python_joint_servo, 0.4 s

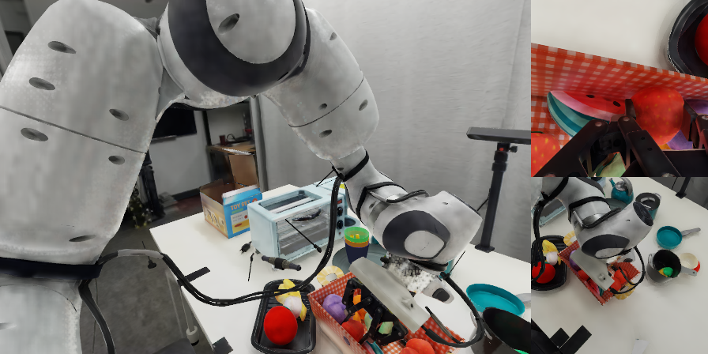R joints 0 29 -8 -116 25 117 -29, 473 6 74, -38 36 -85, 0 92 39, 42. Camera 104 -282 570, 52 81 -28, 82 -56 -10
arm.servo_j([0.007, 0.515, -0.145, -2.032, 0.438, 2.047, -0.512])
arm.gripper.move(0.042)

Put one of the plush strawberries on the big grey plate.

arm.servo_j([0.015, 0.443, -0.162, -2.051, 0.411, 2.023, -0.492])
arm.gripper.move(0.002)
